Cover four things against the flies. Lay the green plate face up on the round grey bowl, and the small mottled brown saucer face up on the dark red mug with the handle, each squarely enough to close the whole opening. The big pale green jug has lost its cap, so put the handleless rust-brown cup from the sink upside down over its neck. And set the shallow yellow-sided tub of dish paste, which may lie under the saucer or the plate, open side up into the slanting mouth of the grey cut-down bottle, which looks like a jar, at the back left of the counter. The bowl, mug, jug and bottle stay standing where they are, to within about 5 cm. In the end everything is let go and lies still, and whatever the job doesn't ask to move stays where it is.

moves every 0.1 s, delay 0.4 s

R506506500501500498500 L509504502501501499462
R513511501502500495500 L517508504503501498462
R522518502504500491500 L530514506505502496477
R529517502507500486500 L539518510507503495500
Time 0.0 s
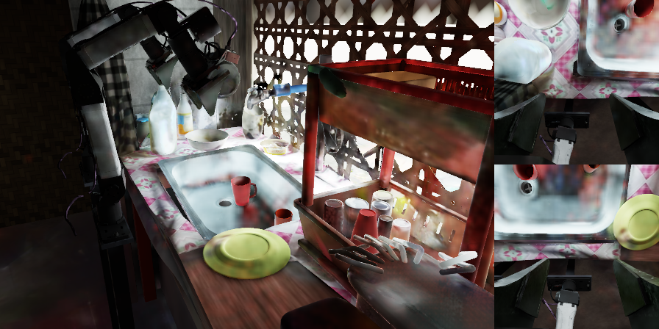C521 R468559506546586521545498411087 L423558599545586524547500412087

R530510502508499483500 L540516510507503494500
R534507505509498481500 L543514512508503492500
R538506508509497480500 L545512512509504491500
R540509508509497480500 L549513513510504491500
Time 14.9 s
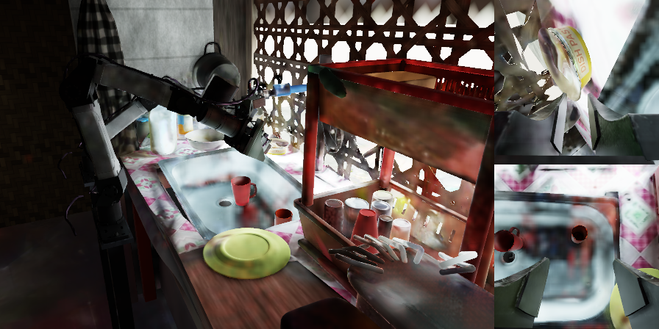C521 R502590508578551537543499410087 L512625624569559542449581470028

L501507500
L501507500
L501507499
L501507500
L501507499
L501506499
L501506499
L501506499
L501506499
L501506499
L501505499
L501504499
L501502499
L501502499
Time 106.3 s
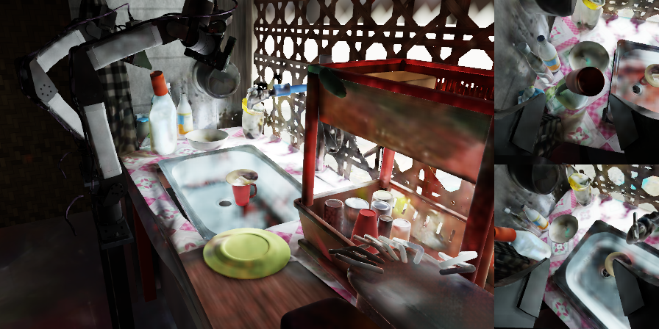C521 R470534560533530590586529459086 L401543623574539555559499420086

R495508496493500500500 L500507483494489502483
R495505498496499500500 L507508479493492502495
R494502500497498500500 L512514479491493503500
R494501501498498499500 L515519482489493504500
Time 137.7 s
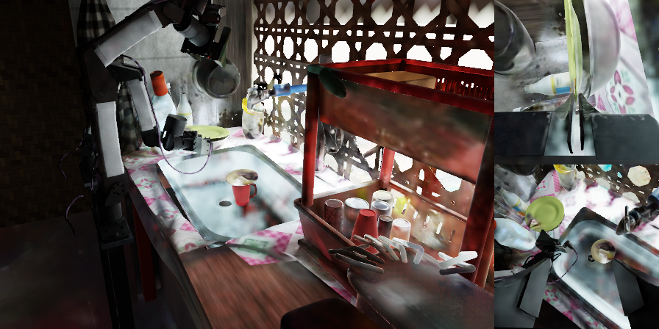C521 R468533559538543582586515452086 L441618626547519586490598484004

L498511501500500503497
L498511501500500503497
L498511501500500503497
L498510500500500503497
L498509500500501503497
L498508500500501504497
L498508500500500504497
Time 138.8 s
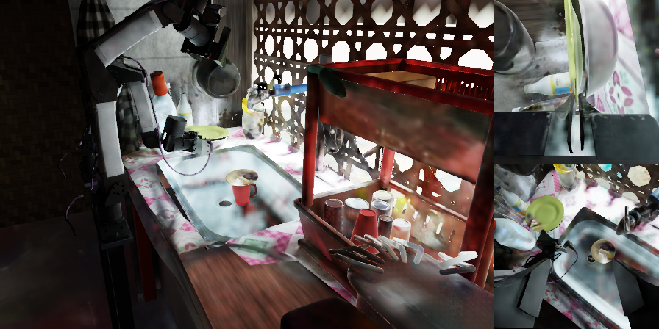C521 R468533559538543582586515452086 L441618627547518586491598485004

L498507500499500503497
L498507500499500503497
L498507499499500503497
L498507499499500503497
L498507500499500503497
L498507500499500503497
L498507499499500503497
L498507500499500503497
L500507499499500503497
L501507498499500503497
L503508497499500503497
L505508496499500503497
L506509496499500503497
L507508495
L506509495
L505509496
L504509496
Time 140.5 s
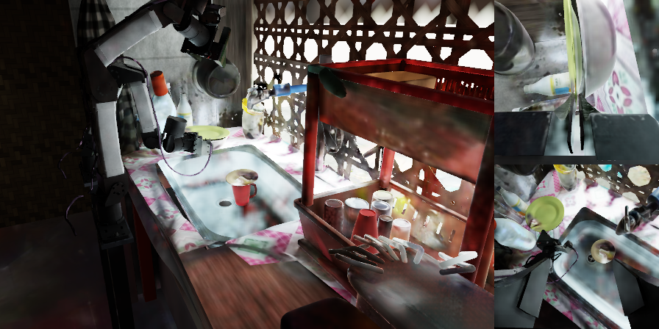C521 R468533559538543582586515452086 L441619627547518586490598485004

L504507496
L504506496
L504506496
L504506496
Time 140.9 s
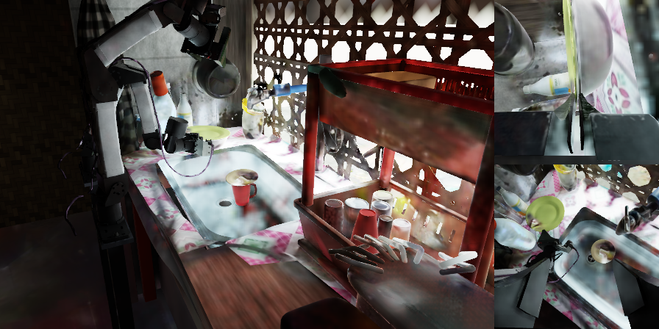C521 R468533559538543582586515452086 L442620627546518587490598485004

L504506496
L504506496
L504506496
L504506496
L503505497
L502505497499502503497
L502505498499502503497
L502505498499502503497
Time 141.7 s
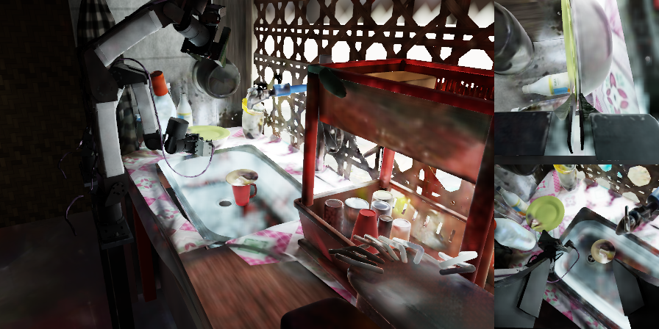C521 R468533559538543582586515452086 L442620627546518587490598485004

L502505497499502503497
L502505497499502503497
L502505498499502503497
L502505498499502503497
L502505498499502503497
L502505498499502503497
L502504498499502503497
L502504498500502503497
L501503498
L501503499
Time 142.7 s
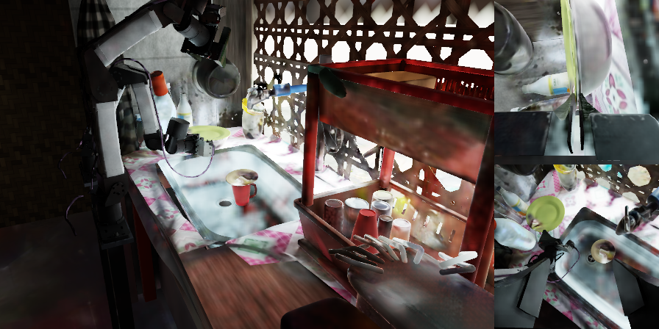C521 R468533559538543582586515452086 L442620627545518587490598485004

L501502499
L501501499
hold
hold
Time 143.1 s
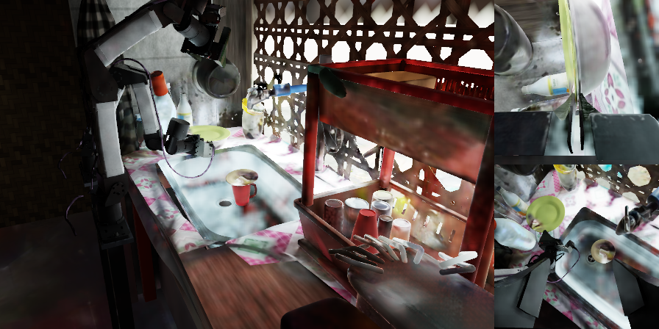C521 R468533559538543582586515452086 L442621626545519587489598485004

L501498499500501500497
L502496499
L502491499500501498497
L503486499500501496497
L504483498500502495497
L505479496500502494497
L506479494500503494497
L507479493500503493497
L506482493500503494497
L505485495500502495497
L504489496501501496497
L503492496501501497497
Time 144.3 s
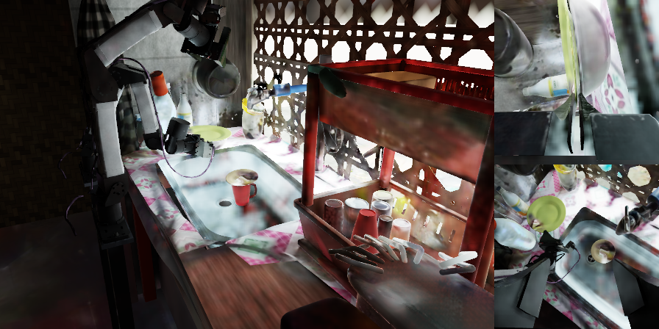C521 R468533559538543582586515452086 L443620625547519586488598484004

L503493497
L502496498501501498497
L501498499501501499497
L501499499
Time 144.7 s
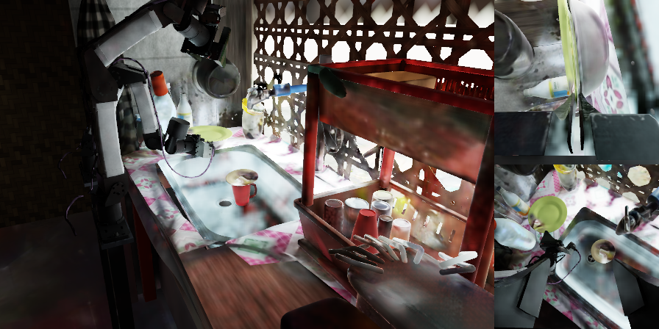C521 R468533559538543582586515452086 L444620624548520585488598484004

L501501499501500500497
L500502499
hold
hold
hold
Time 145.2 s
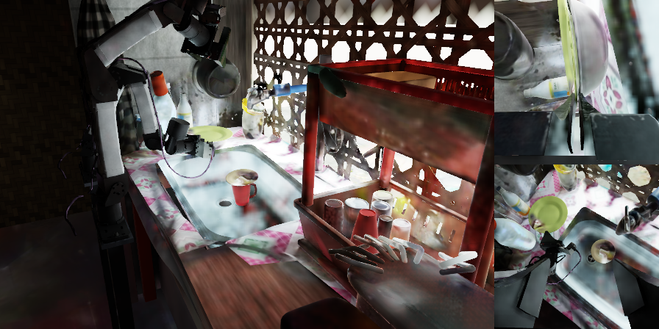C521 R468533559538543582586515452086 L444620624549519585488598484004

hold
hold
hold
hold
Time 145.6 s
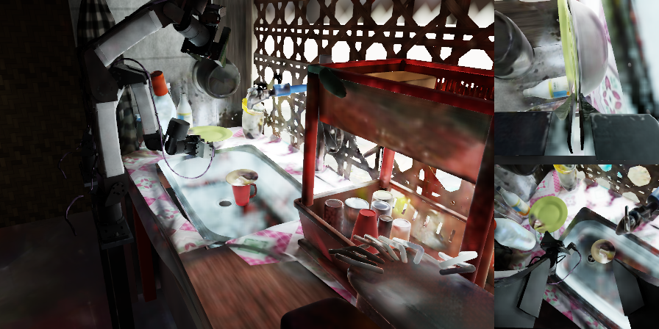C521 R468533559538543582586515452086 L444621624548519585489598484004

hold
L500500500500501501528
L500500499500501501528
L500500500500501501522
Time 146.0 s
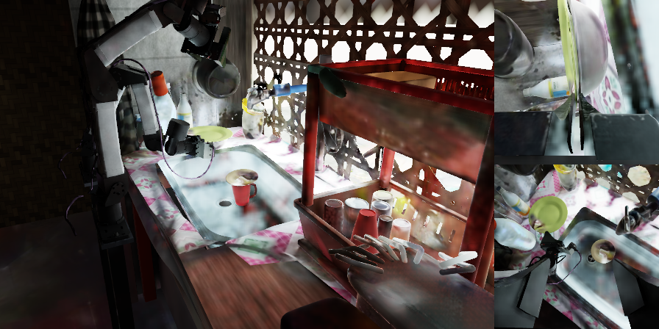C521 R468533559538543582586515452086 L444621624548519586490598485004

hold
hold
L498499501
L498499501
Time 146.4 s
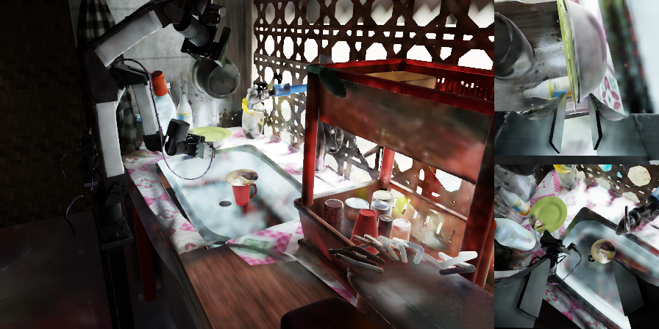C521 R468533559538543582586515452086 L444621624549519585488598485030

L498499501
L498499501
L499498498
L501497496499501499500
L504495490499503498500
L506493486499504497500
L508489481499505496500
L509485479499506494500
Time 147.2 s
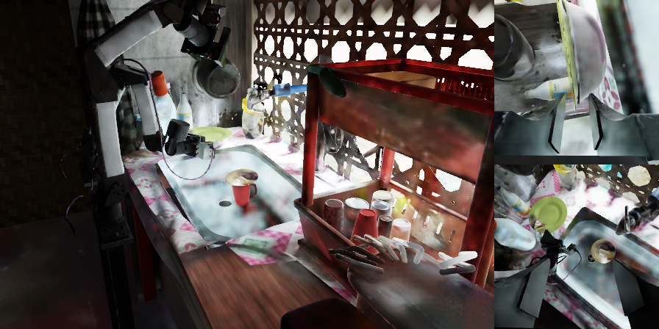C521 R468533559538543582586515452086 L445621623549519585487598485031

L509478477499506492500
L509470476498507489500
L507460475498506486540
L505455475497506484540
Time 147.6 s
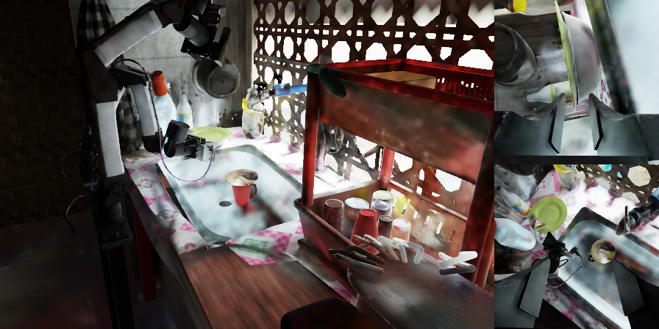C521 R468533559538543582586515452086 L447622618554520582485598486031

L500451476497505483540
L494447478496504482517
L489447480496502482510
L486448482495501482500
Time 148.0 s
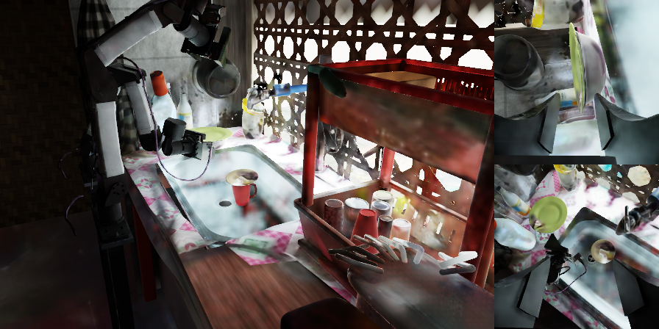C521 R468533559538543582586515452086 L451615609562516577491599487058

L485458488496499485500
L484467492496498488500
L486480498497497492500
L489487502497497494500
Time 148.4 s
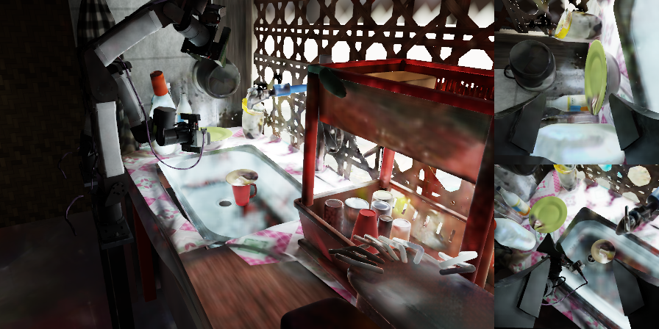C521 R468533559538543582586515452086 L452600600570507571506599484086

L491491504498497496500
L492492504498497496500
L492492504498497496500
L492492504498497496500
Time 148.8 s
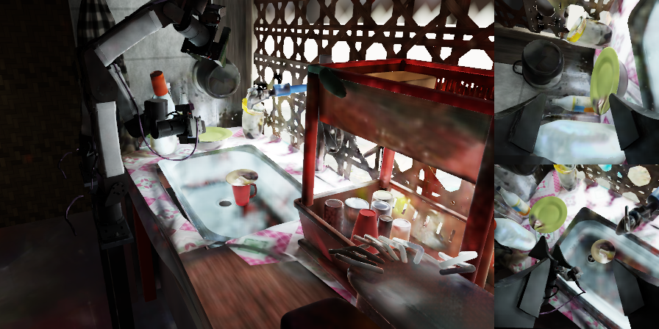C521 R468533559538543582586515452086 L450592596572502569514597482086

L492492504498497496500
L492492504498497496500
L494492503498498496500
L495493503498498496500
L495494503498498496500
L495494503498498497500
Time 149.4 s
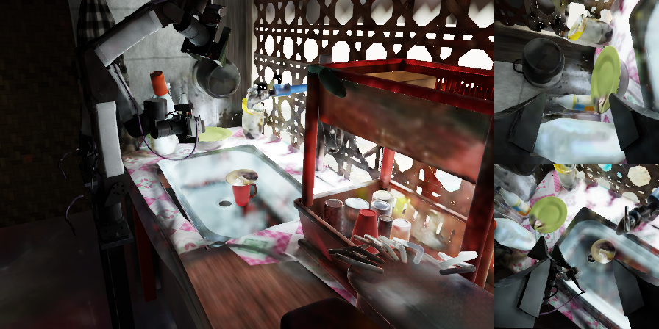C521 R468533559538543582586515452086 L449592597571502570515597482086

L495494503498499497500
L495494502498499496500
L496494502498499497500
L496494502498499497500
L496494502498499497500
L496494502498499496500
L497494502498499497500
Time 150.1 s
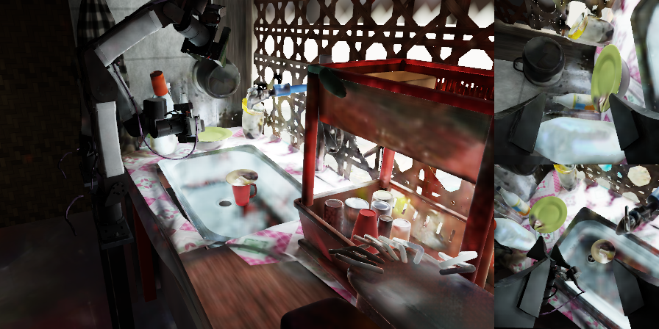C521 R468533559538543582586515452086 L449592597571502570515597482086

L497494502498499497500
L497494502498499497500
L497494502498499496500
L497494502498499496500
L497494502499499497500
L497495502499499497500
